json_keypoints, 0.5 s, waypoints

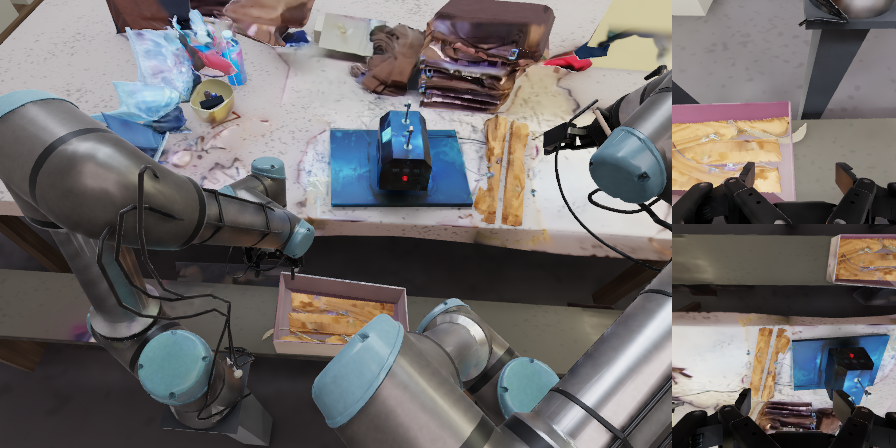R 375 -363 637, 47 2 -88, 0 100 2, 88. L 291 204 203, -44 -2 -90, -1 100 -2, 88. Camera -155 22 1158, 55 3 -84, 8 -100 1
{"right": {"points": [318.6, -365.0, 743.0, 375.1, -416.5, 636.0, 374.7, -309.0, 638.1]}, "left": {"points": [344.2, 206.8, 310.6, 290.5, 258.2, 202.1, 291.7, 150.6, 203.9]}}

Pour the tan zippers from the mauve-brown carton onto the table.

{"left": {"points": [318.9, 205.4, 271.2, 253.0, 259.3, 171.0, 255.6, 151.8, 169.2]}}
